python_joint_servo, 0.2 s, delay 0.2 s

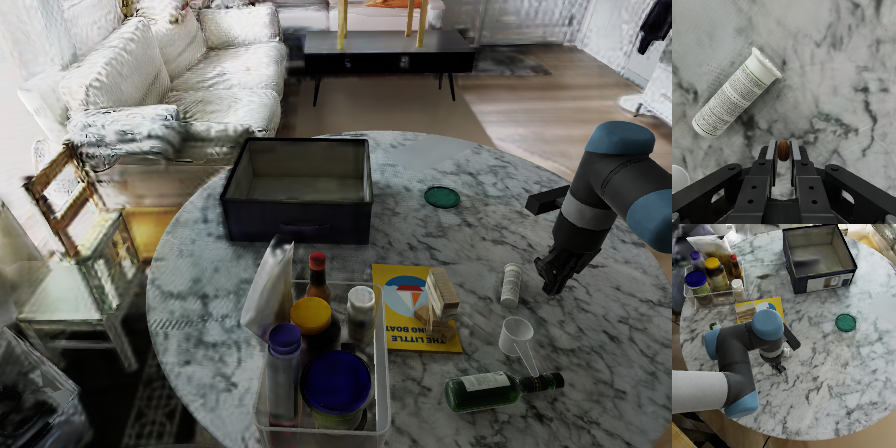R joints -215 -67 111 -134 -90 -19, 523 -208 48, -1 1 -100, -28 -96 0, 11. Camera 359 434 613, 60 -49 -63, -63 -78 0
arm.servo_j([-3.760, -1.162, 1.938, -2.335, -1.568, -0.337])
arm.gripper.move(0.011)

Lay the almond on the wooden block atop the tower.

arm.servo_j([-3.762, -1.170, 1.933, -2.332, -1.569, -0.339])
arm.gripper.move(0.000)
